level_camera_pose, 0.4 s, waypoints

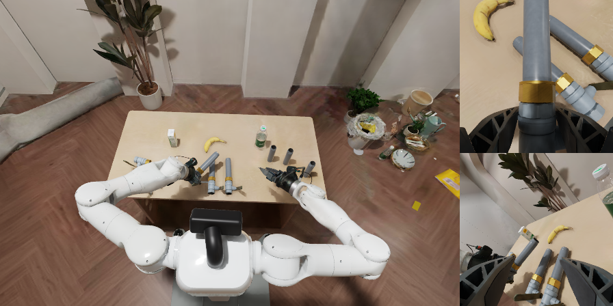R 188 1059 577, -72 20 66, 58 69 43, 53. L -148 1182 612, 36 86 35, 73 -2 -68, 40. Camera 1273, 2 84 54, 100 -2 0
R547765394428520566558569543053 L463795403536586535573498432040

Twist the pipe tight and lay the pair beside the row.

R556766397423523559561550561052 L463800401523590537589496455022
